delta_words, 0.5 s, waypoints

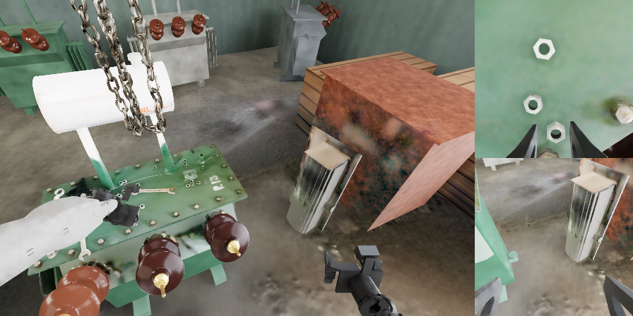R 294 635 281, -2 39 92, 100 2 1, 89. L -370 748 458, 6 94 33, 98 1 -20, 28. Base. Camera 775, 1 69 72, 100 -1 0

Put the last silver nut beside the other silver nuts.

R right 0 L right 1 up 46 away 58 ccw 18 open 9 B500500502
